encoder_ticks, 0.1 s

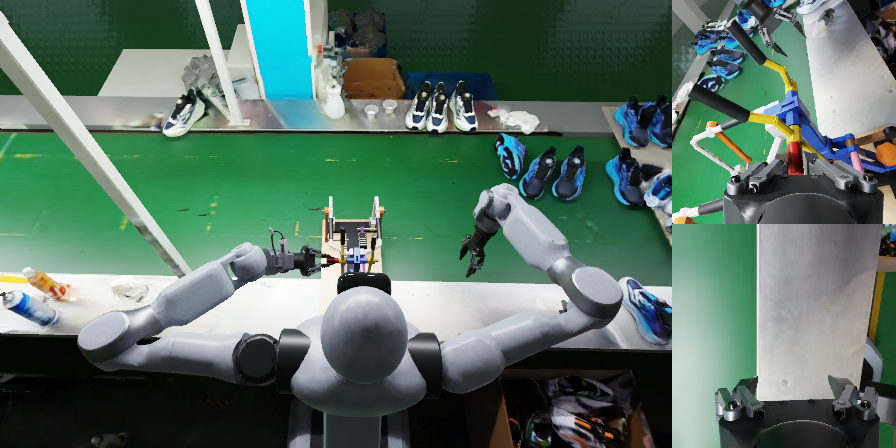R joints 47 24 -88 87 -158 15 87, 392 -376 163, -27 15 -95, -96 -5 27, 80. L joints 142 3 -103 -135 -38 11 30, 353 69 268, 32 -75 -58, -88 -1 -47, 16. Camera -192 33 1330, 54 2 -84, 3 -100 -1
2580,2319,1047,3040,248,2222,3043,80,3665,2078,873,511,1614,2176,2394,16

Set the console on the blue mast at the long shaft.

2612,2364,957,2997,238,2205,3032,80,3665,2078,873,511,1614,2176,2394,0
